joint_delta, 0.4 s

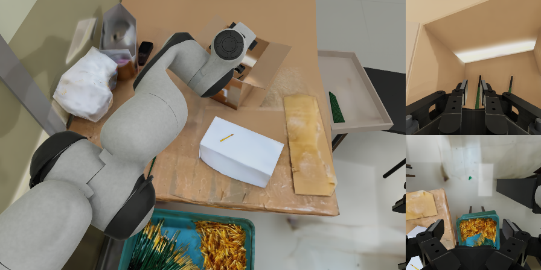R joints 1 -40 0 -152 -1 113 45, 336 -308 322, 0 -1 -100, -100 -1 0, 85. L joints -24 80 18 -38 6 151 -48, 890 65 81, 63 8 -78, -34 -87 -36, 20. Camera 162 -22 816, 50 12 -86, 23 -97 0

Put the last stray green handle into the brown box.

L490456499432500518503499
